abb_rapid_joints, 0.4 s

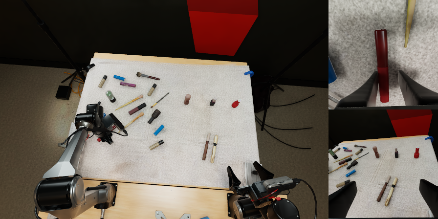R joints 16 -1 -30 60 -3 -7, 135 -234 231, 86 29 -42, 25 -96 -16, 100. L joints 10 89 -46 53 -2 40, 254 337 14, -1 1 -100, -67 -74 0, 32. Camera 80 47 904, 35 2 -94, 8 -100 1
T_ROB_R: MoveAbsJ [16.4,-1.4,-29.8,60.1,-2.9,-6.8], vmax, fine, tool0;
T_ROB_R: g_MoveTo 99.8;
T_ROB_L: MoveAbsJ [10.0,88.6,-46.0,52.6,-1.5,40.5], vmax, fine, tool0;
T_ROB_L: g_MoveTo 32.1;

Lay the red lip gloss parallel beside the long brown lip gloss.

T_ROB_L: MoveAbsJ [9.8,90.4,-48.0,52.3,-1.6,40.3], vmax, fine, tool0;
T_ROB_L: g_MoveTo 32.9;
